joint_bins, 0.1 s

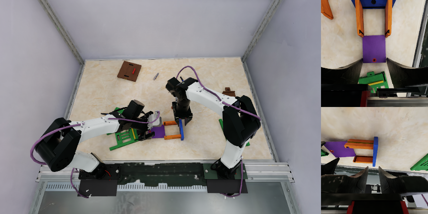R joints 37 104 79 -66 -2 31, 223 -105 90, -6 3 -100, 11 -99 -4, 32. L joints -40 86 39 -11 27 38, 204 59 35, 6 -66 -75, -100 -9 -1, 77. Camera -108 -19 862, 48 3 -88, 0 -100 -3

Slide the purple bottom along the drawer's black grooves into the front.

129 128 126 130 128 129 96 128 128 128 128 128 128 190
